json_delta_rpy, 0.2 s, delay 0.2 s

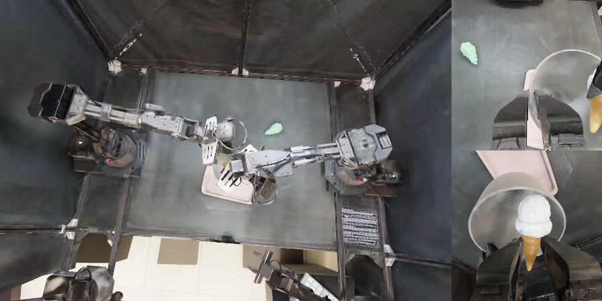R -91 15 261, 11 17 -98, -82 58 1, 15. L -15 14 240, -3 -72 -69, -100 -2 7, 5. Camera -266 21 1058, 29 2 -96, 8 -100 1

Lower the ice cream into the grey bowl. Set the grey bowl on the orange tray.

{"right": {"position": {"x": 1.4, "y": -1.1, "z": -19.6}, "grip": 0.00}, "left": {"grip": 0.00}}
